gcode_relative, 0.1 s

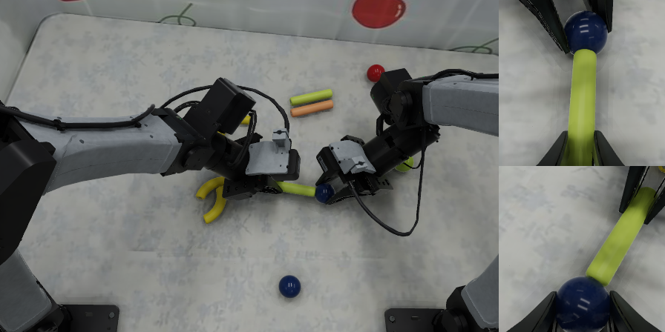R 223 -130 33, -31 67 -68, 91 40 -2, 34. L 234 -39 34, -8 -69 -72, -100 10 1, 17. Camera -20 -1 678, 41 1 -91, 1 -100 -1

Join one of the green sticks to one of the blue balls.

T1 G91 G1 X-0.1 Y1.5 Z1.4 A0.4 B0.1 C0.0 S23.1
T2 G91 G1 X0.1 Y-0.3 Z0.6 A0.0 B-0.1 C-0.1 S31.0
